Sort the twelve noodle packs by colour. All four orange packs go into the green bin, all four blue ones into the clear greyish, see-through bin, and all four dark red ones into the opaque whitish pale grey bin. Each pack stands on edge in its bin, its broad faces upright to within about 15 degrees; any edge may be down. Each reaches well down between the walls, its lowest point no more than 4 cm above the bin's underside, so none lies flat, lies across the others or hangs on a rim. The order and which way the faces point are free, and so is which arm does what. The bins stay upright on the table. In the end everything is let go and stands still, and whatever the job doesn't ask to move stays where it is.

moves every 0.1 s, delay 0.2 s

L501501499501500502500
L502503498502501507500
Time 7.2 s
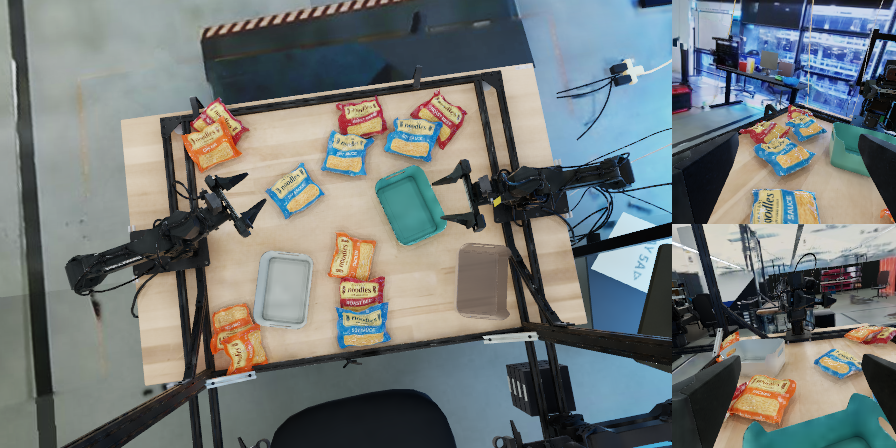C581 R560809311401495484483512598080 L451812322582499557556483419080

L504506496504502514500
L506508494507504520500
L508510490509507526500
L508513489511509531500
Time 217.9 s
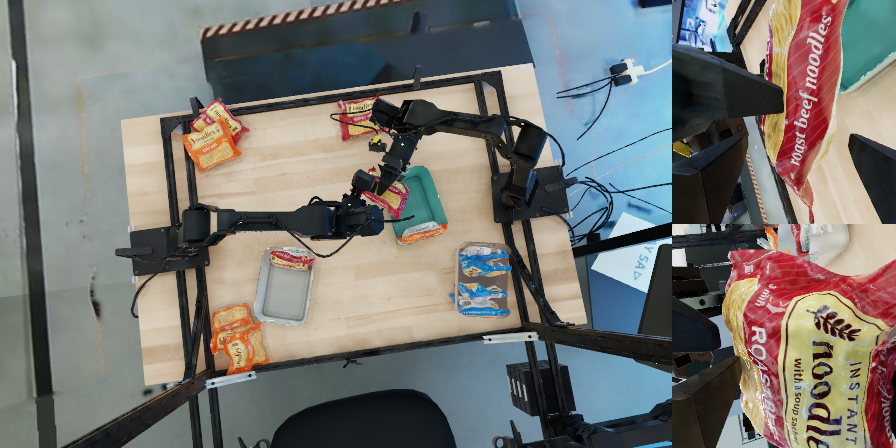C581 R527816316459528413522595520078 L520812320543569558473571435067

L503504503
L502504502
L502504501500500500463
L502503502500500500463
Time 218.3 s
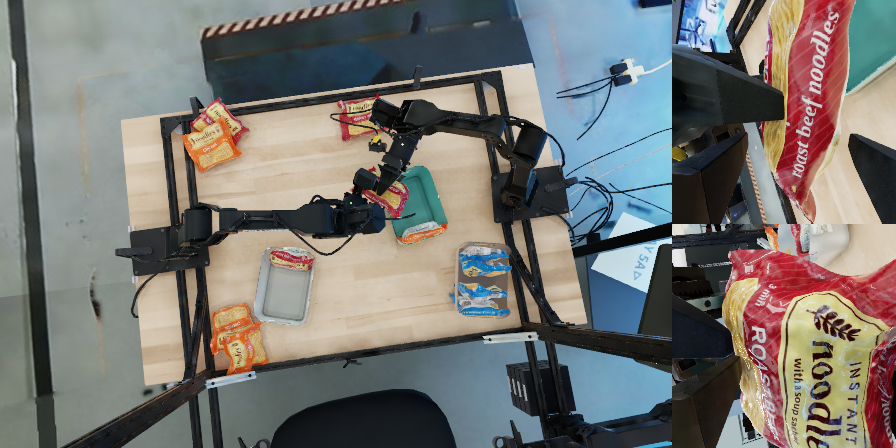C581 R527816316459528413522595520078 L521813321543569558474571435067

L502504502499500500476
L502501504500500499463
L502501504500500499464
L502501504501500500466
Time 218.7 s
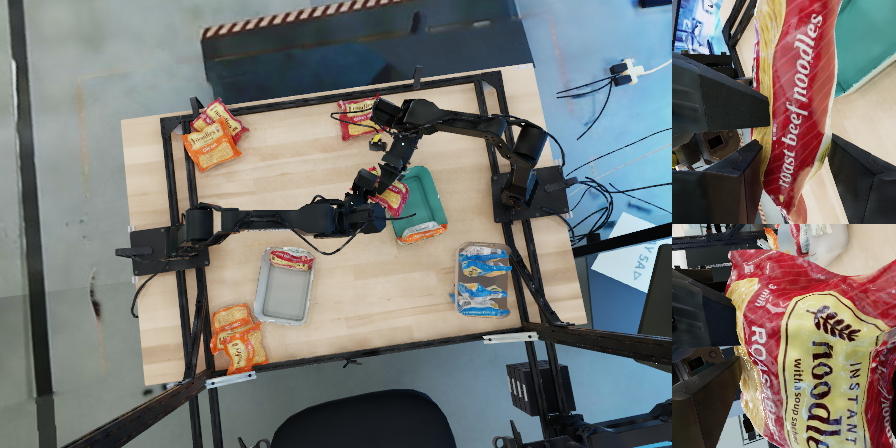C581 R527816316458528414523595520077 L521815321543570557472570435036

L501499503500499500466
L501499502500499499466
L501499503
L501499503
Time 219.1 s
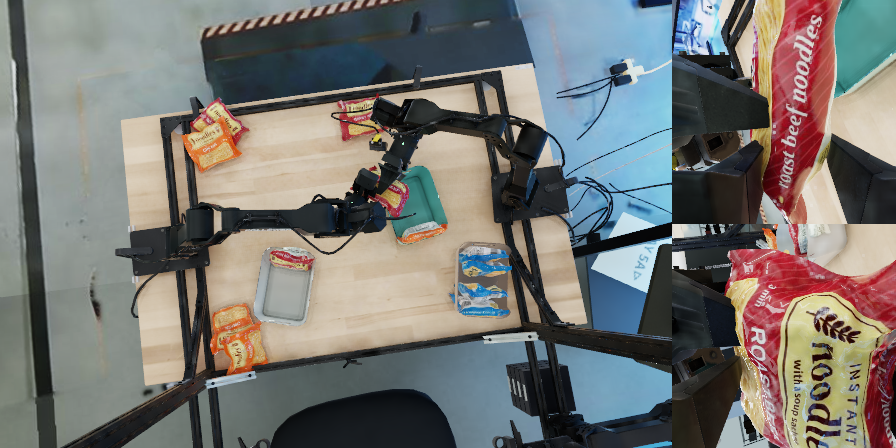C581 R527816316458528414523595520077 L521815321543570557471570435035

L501499502
L501499503
L501500503
L501500503
R499499499 L500500503
L501499502
L501499503
L501499503
R499499499500500500514 L501499503
L501499502
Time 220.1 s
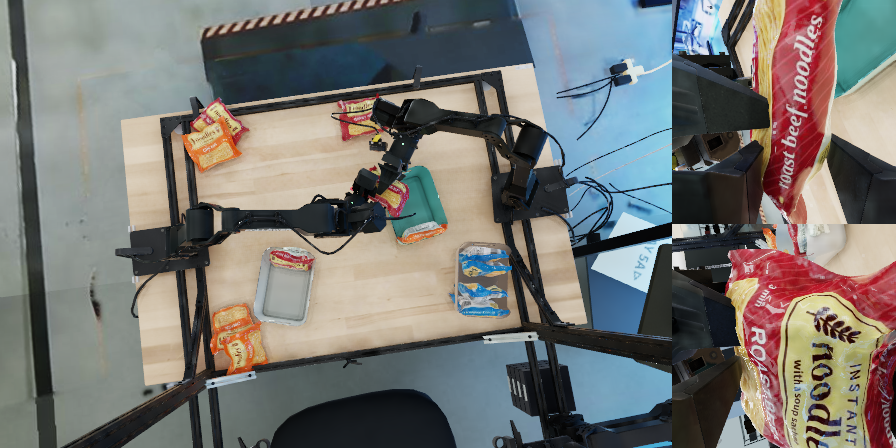C581 R527816316458528414524595520077 L521815321543570557472570435035

R499499498495500503500 L501499502
R499499498490501507500
R500500499486502507500 L500500502
R501501501486502506500
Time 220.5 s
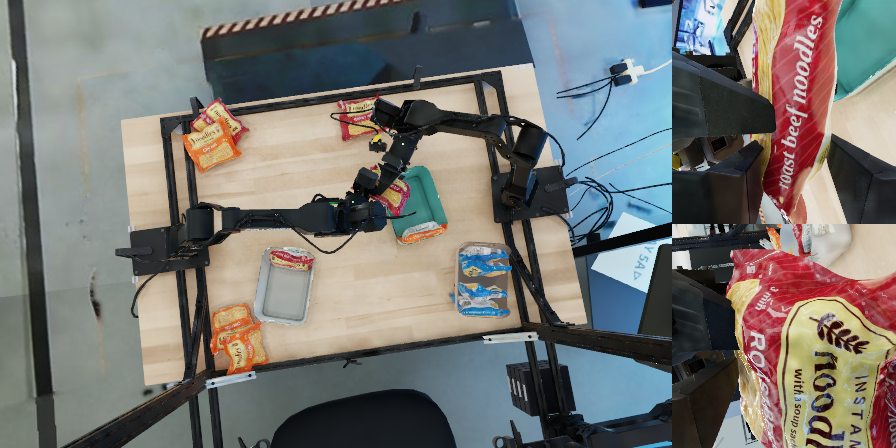C581 R527816316457523413520597516080 L522815322543569558473571435035

R502501504492501503500 L498496497
R503501506 L497494495
R503501507 L497492496
R503501507 L497492496
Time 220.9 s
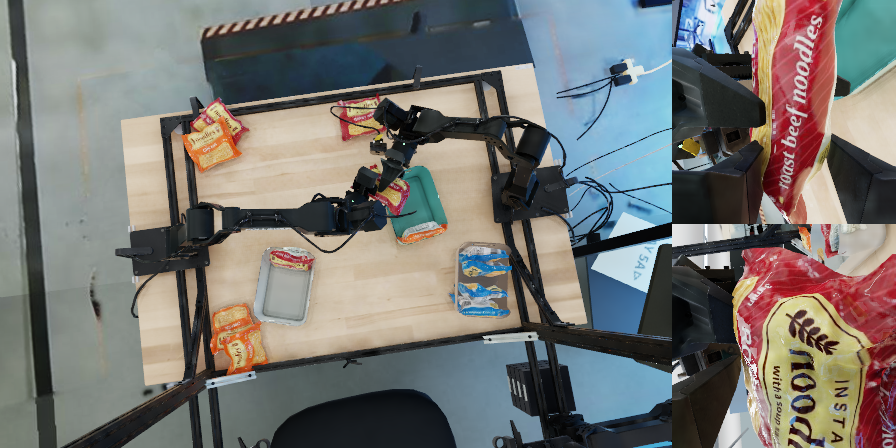C581 R527815316454507411513599501080 L521814322543569558473571435035

R503500505 L497493496
R502500503 L498496498
R501501504 L498496498
R501500503 L498496498
